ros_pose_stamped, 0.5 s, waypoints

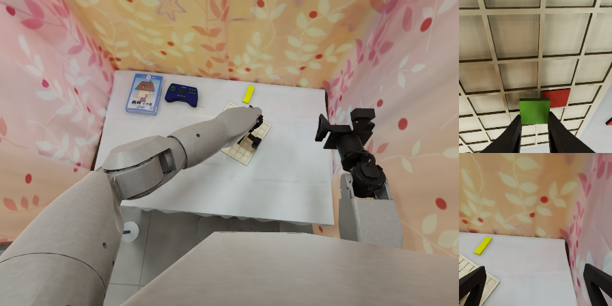R 442 -248 351, 92 -1 -38, -1 -100 0, 89. L 505 49 28, 3 31 -95, -85 50 13, 23. Base. Head 0 74. Camera 159 59 942, 28 0 -96, 1 -100 0
right_pose: {position: {x: 0.4423, y: -0.2483, z: 0.3508}, orientation: {x: 0.831, y: -0.002, z: 0.556, w: 0.002}}
right_gripper: {position: 0.0891}
left_pose: {position: {x: 0.5046, y: 0.0491, z: 0.0284}, orientation: {x: -0.481, y: 0.863, z: 0.128, w: 0.090}}
left_gripper: {position: 0.0235}
base: {forward: 0.0000, left: 0.0000, turn_left: 0.000}
head: {pan: 0.000, tilt: 1.286}

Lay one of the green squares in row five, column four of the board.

right_gripper: {position: 0.0890}
left_pose: {position: {x: 0.5069, y: 0.0485, z: 0.0302}, orientation: {x: -0.483, y: 0.862, z: 0.126, w: 0.089}}
left_gripper: {position: 0.0208}
head: {pan: 0.000, tilt: 1.285}
